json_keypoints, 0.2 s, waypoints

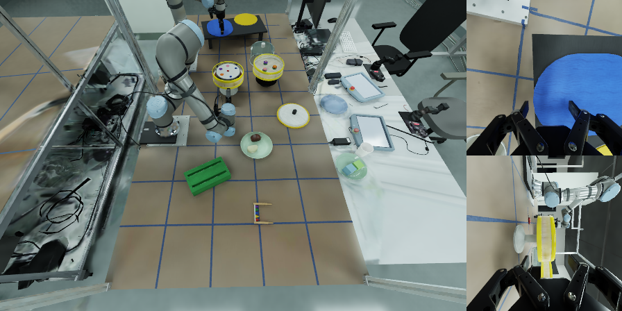R 399 -168 132, 0 100 0, 0 0 100, 88. L 338 591 137, -2 8 -100, -18 98 8, 88. Camera 424 -1125 998, 0 49 -87, 100 -1 -1
{"right": {"points": [398.8, -288.1, 131.9, 398.8, -167.8, 78.6, 398.4, -168.3, 186.4]}, "left": {"points": [339.7, 581.6, 256.2, 328.1, 643.6, 140.8, 347.2, 537.9, 132.3]}}

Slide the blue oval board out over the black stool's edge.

{"right": {"points": [399.2, -287.8, 132.3, 398.7, -167.6, 78.8, 398.7, -168.0, 186.6]}, "left": {"points": [341.7, 580.0, 240.9, 329.8, 642.5, 125.8, 350.0, 537.0, 116.8]}}
